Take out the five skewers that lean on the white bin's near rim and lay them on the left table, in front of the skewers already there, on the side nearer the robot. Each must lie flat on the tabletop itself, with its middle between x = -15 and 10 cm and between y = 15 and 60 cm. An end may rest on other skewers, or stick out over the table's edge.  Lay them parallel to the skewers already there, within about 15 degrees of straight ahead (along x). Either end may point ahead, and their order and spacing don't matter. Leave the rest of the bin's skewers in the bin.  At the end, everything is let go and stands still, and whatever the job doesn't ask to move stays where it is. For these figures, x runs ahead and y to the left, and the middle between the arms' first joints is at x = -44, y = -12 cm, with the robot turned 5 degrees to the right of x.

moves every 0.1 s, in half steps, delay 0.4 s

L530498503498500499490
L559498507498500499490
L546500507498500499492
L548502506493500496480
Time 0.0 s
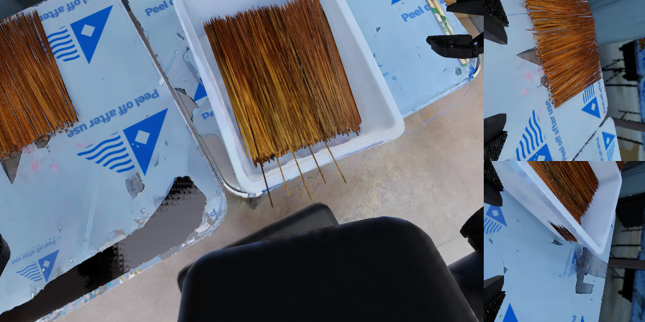C580 R603659356433559544557503582082e624632247 L379656244488559580599502513082e449633143

L561500508489500495484
L576496513489502495488
L577498511486502493480
L576496513486502493484
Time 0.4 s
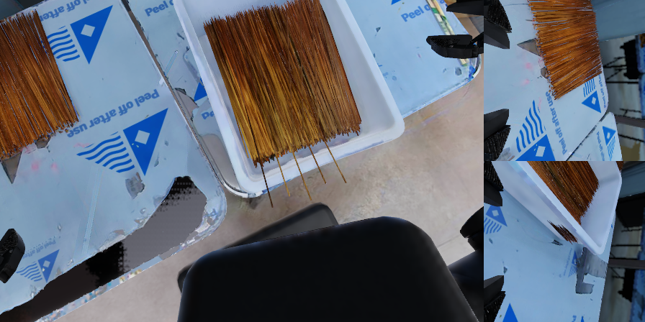C580 R603659356433559544557503582082e624632247 L386655245489560579599502513074e452634142

L573494514486502493487
L574496512490506493479
L546494511491504496483
L544498506483498494488e392420480
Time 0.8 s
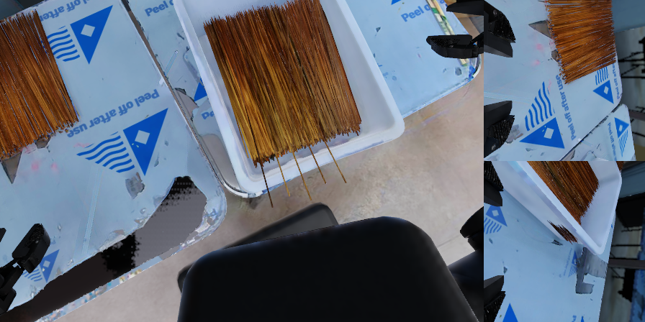C580 R603659356433559544557503582082e624632247 L401655246491569572599498514052e451634143

L556492503476496490495e366392483
L585484504471498486493e350358482
L606476501466496483494e338326490
L621476495461494479500e336310507
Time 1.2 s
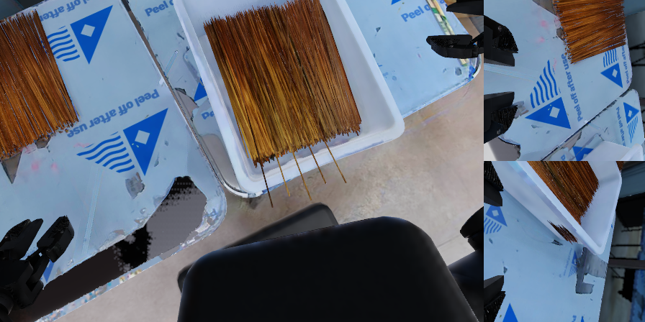C580 R603659356433559544557503582082e624632247 L413656248496573568599495511031e445632145

L630484486452490474500e342304532
L627494478446490474500e352302561
L620506474443490474500e371306586
L603514477449492482500e402310604
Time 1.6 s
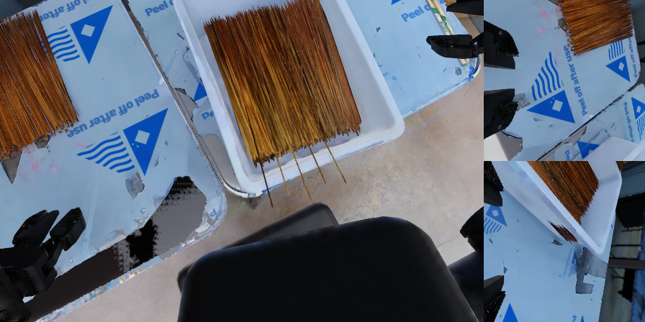C580 R603659356433559544557503582082e624632247 L421655253498577564599495509025e430619144

L580514486463500489500
L574508499474504489500
L571504501476502490500
L572502502476502490500e504388618
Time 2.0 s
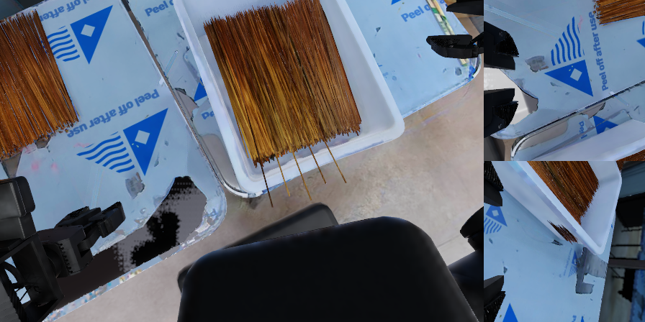C580 R603659356433559544557503582082e624632247 L440652253507588547598484515024e409592151

L572500504478502491500e514408616
L565502503478502494500
L572500507480500490500
L573498509480500490500
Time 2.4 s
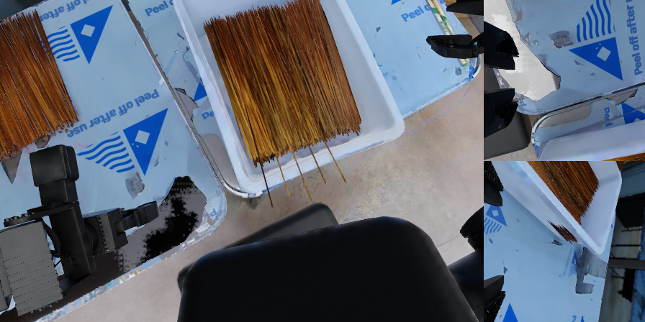C580 R603659356433559544557503582082e624632247 L458653253516595525596478520024e401562176

L572498508482502491500
L573498509482502491500
L573498509482500491500
L554500509489500495500e493560541
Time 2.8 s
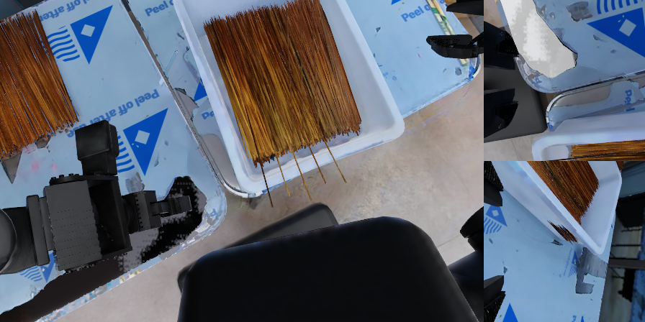C580 R603659356433559544557503582082e624632247 L472653254523597510594476523024e405549197

L557502506490500493500
L572500507488500492500
L583500507486500487500
L567498504490500488500
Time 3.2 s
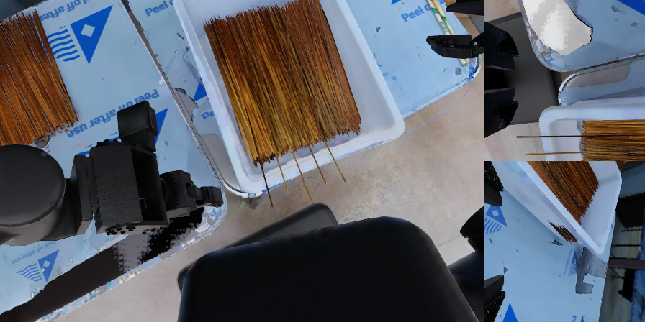C580 R603659356433559544557503582082e624632247 L485652255528596499593474526024e410547212

L555500505495498493500
L547502505
L538504503
L531502504
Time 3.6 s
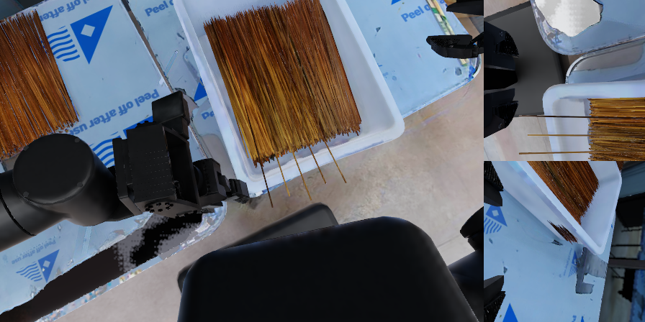C580 R603659356433559544557503582082e624632247 L498653257530595491592473527024e407577219

L525502503e515530514
L521502503e512536508
L520502501
L514500503
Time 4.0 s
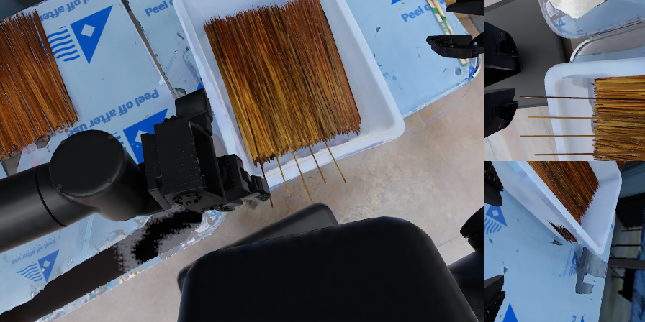C580 R603659356433559544557503582082e624632247 L506653258532594490592472528024e410584224

L513502502
L513502502
L513502502e509522504
L508502502e506526501
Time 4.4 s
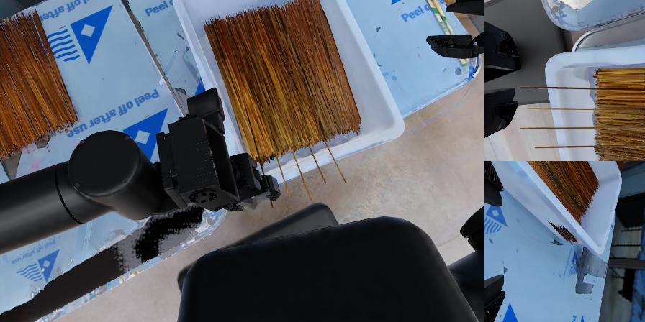C580 R603659356433559544557503582082e624632247 L510653258533594489592471528024e413588227

L506500501
L501500503
hold
hold
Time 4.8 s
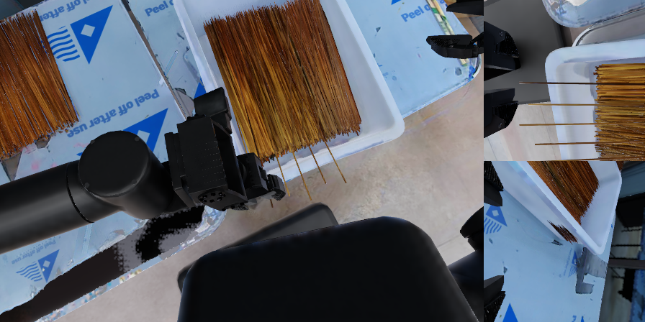C580 R603659356433559544557503582082e624632247 L512653259532594489592472528024e414590228

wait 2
L506520501
L514538503
L519550498
L519554498496500498500
L516544499
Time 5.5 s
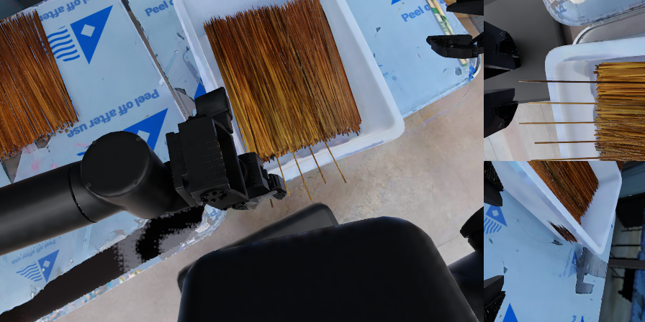C580 R603659356433559544557503582082e624632247 L513654259533594489592471528024e415592228

L512534499
L507518499500500500476e507520499
L502508496500500500476e504514497
L502502496498500499483
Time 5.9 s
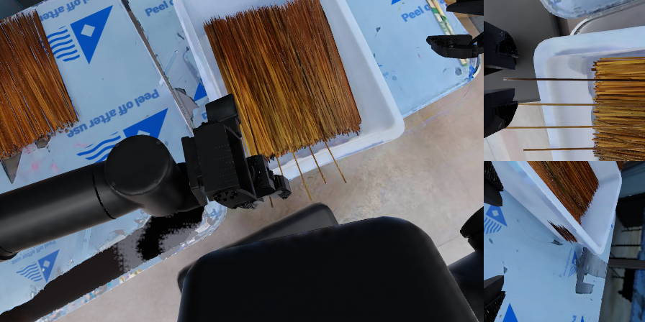C580 R603659356433559544557503582082e624632247 L516663260533594489591471528024e417597230

hold
hold
hold
L488480501506500501498
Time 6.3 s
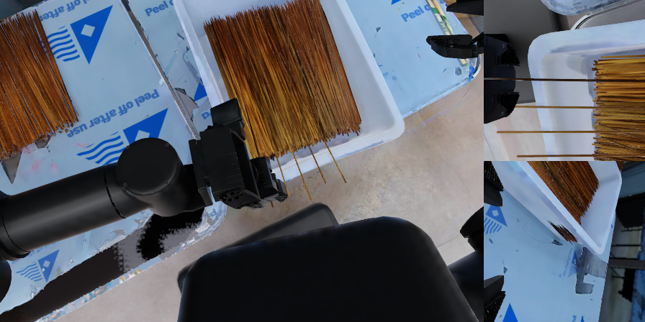C580 R603659356433559544557503582082e624632247 L518666260533594489591471528002e419599230

L474460503512500503498
L462444508520500505498
L459440511526500506498
L474464507516500503498
L491488505
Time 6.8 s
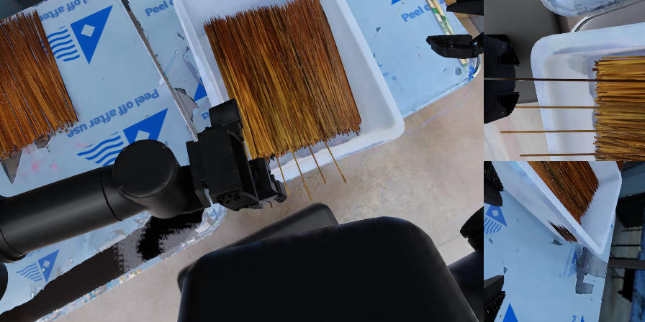C580 R603659356433559544557503582082e624632247 L516664259533594491592471528002e417598229

hold
hold
L485500495
L472500489
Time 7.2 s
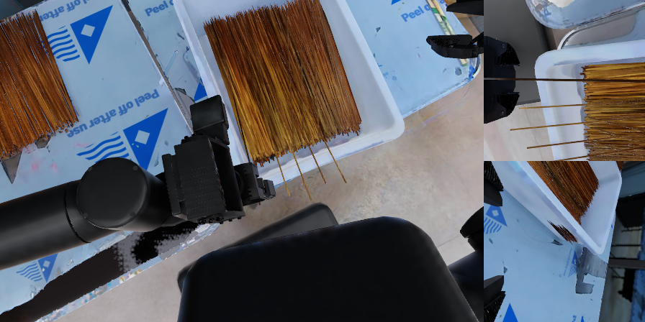C580 R603659356433559544557503582082e624632247 L511655261530595502592470524002e412593224

L454504480501498503498
L442510474
L434514470499498502498
L434518470498496504498
L436522471498496504498e475478437
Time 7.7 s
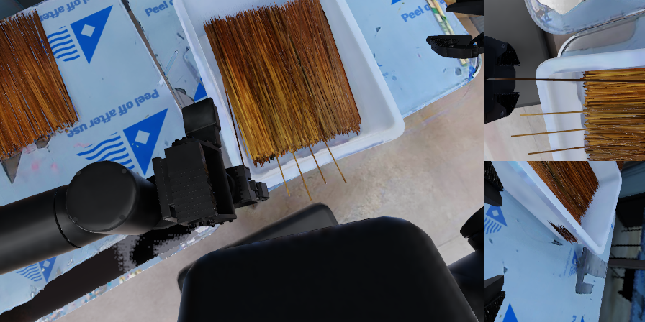C580 R603659356433559544557503582082e624632247 L506656259530595502592471524002e410592220

L437524469498496504498e477478438
L434524470497494505498
L437526469497494505498
L439526470497496505498
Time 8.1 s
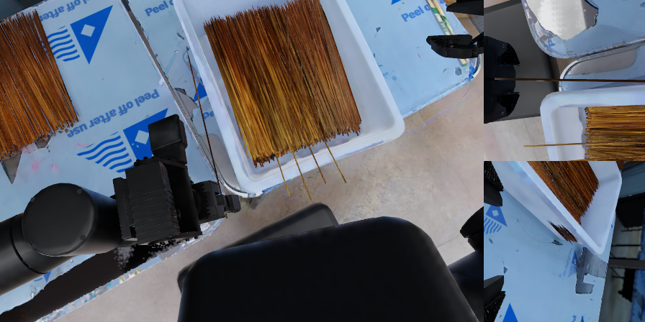C580 R603659356433559544557503582082e624632247 L495658254528596503593472526002e404590209

L439526470497494505498
L436528471497494505498
L437530469497494505498
L439530470496492507498
